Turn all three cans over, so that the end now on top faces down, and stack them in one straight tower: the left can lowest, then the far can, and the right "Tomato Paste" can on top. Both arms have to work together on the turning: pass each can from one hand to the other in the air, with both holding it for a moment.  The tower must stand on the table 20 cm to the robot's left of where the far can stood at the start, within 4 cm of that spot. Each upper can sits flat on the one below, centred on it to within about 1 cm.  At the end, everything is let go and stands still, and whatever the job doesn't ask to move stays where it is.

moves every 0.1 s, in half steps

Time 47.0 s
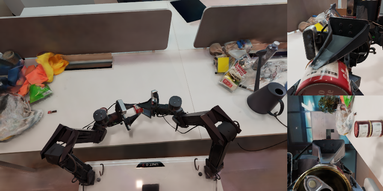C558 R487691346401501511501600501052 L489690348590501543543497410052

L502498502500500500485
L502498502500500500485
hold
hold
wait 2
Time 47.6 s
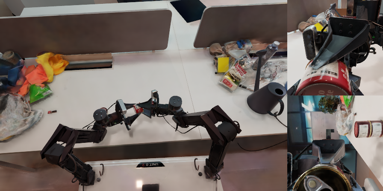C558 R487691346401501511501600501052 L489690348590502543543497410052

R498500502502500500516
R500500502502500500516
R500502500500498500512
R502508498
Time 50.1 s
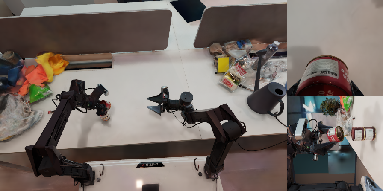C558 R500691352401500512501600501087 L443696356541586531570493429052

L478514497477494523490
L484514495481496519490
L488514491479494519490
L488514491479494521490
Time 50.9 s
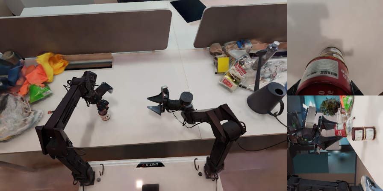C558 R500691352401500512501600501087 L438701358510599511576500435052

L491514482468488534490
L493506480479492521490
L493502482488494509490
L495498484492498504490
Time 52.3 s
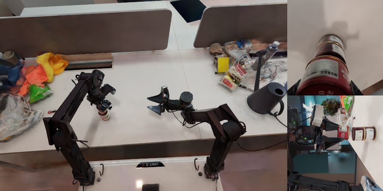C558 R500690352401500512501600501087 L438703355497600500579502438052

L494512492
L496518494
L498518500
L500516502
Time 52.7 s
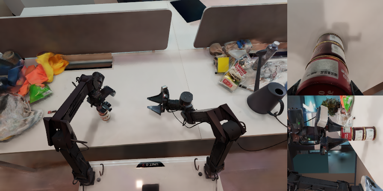C558 R500690352401500512501600501087 L437706354497600499579502439052

L500514500
L500510500
L500508502
L500508502
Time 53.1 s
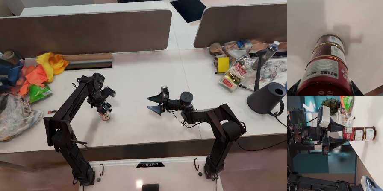C558 R500690352401500512501600501087 L437707354497600499579502439052

L500508502
L500508502
L500506502
L500506502500500500515
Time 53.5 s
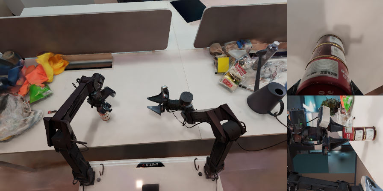C558 R500690352401500512501600501087 L437707354497600500579502439053

L500508502500500500515
L500506500500500500511
hold
hold
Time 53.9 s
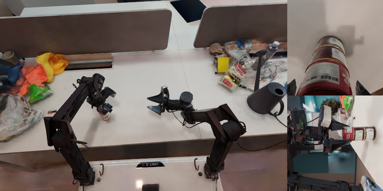C558 R500690352401500512501600501087 L437708355497600500579502439065

hold
hold
L500488498500500500522
L500476498500500500522
L500454500500500500512
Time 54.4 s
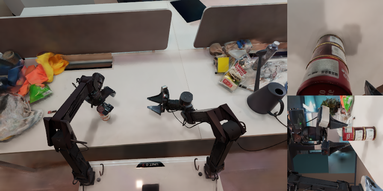C558 R500690352401500512501600501087 L437706355497600500579502439086

L500440500
L500442498
L498454494
L498476494
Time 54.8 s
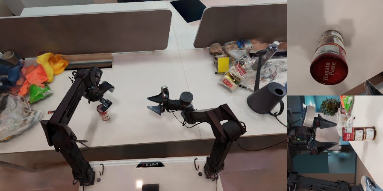C558 R500690352401500512501600501087 L437696355497600500579502439087

L500492496
hold
hold
hold
hold
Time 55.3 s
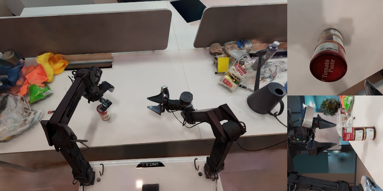C558 R500690352401500512501600501087 L437695355497600500579502439087

hold
hold
hold
hold
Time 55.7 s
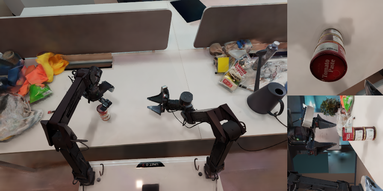C558 R500690352401500512501600501087 L437695355497600500579502439087

hold
hold
hold
hold
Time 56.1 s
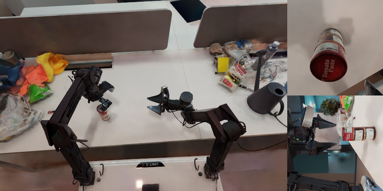C558 R500690352401500512501600501087 L437695355497600500579502439087

hold
hold
hold
hold
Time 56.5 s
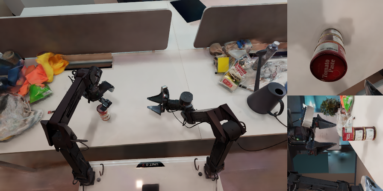C558 R500690352401500512501600501087 L437695355497600500579502439087

done
